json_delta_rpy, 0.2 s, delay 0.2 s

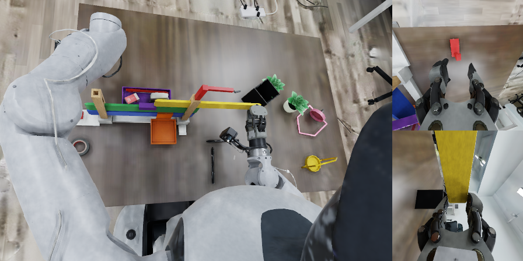R 394 -204 186, 100 0 0, 0 0 100, 44. L 582 342 88, 21 25 -94, 98 -4 21, 43. Camera 141 208 875, 24 -26 -94, -6 -96 26

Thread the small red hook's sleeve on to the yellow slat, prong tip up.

{"right": {"grip": 0.00}, "left": {"position": {"x": 2.4, "y": 3.5, "z": -9.9}}}
